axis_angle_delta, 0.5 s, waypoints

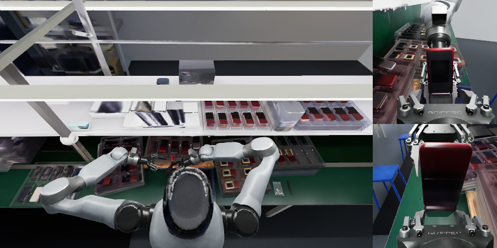R 353 126 192, -15 82 -56, 99 10 -11, 53. L 360 152 262, 5 -92 -39, -99 -10 10, 73. Camera -127 0 1282, 63 2 -77, 4 -100 0

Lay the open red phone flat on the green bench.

right position: 0.1 0.7 0.2; rotation: 0.97 0.11 -0.20 6.6; gripper: 3.7
left position: 0.2 -0.3 0.0; rotation: -1.00 -0.03 -0.04 6.5; gripper: 7.3
